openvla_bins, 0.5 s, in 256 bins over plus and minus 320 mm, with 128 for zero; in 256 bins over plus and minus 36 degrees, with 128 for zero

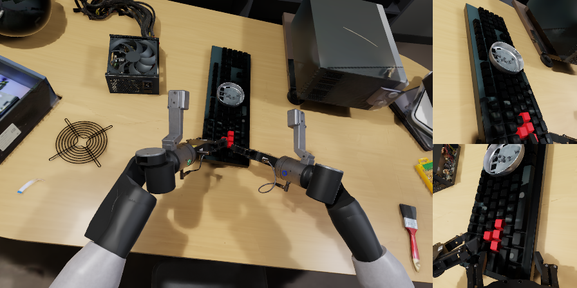R 80 19 782, -61 -24 76, 73 21 65, 70. L -17 -9 779, 41 -22 88, 91 6 -41, 70. Camera 726, 18 -44 -88

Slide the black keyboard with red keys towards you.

117 137 122 121 129 133 255 117 135 124 124 131 136 255
